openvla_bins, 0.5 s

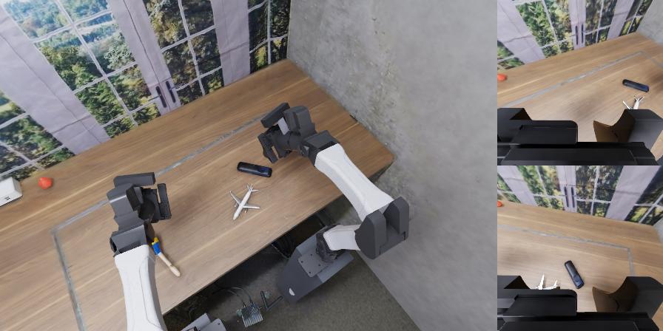R 81 -54 938, -52 -13 85, 71 -61 34, 66. L -276 122 833, -11 -33 94, 99 -11 7, 66. Camera 991, 0 -51 -86

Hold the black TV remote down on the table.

131 133 142 128 116 110 236 153 112 157 128 154 170 236
